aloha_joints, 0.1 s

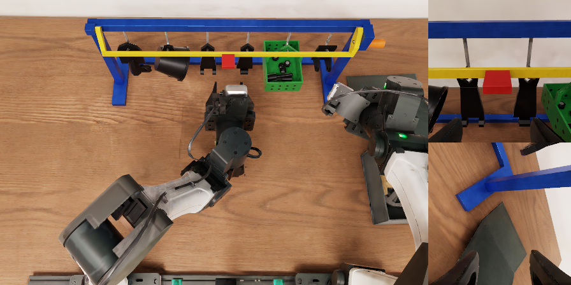R joints -7 83 52 -11 -3 -73, 402 -298 170, 72 -6 -69, 62 -37 69, 40. L joints -47 106 48 54 -46 -3, 411 -1 212, 100 0 -6, 0 -100 0, 50. Camera 42 35 898, 34 -1 -94, 0 -100 0
[-0.827, 1.843, 0.845, 0.935, -0.803, -0.047, 0.52, -0.115, 1.452, 0.900, -0.195, -0.053, -1.272, 0.42]

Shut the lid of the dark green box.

[-0.827, 1.843, 0.845, 0.935, -0.803, -0.047, 0.53, 0.097, 1.545, 0.840, -0.212, 0.550, -0.927, 0.41]
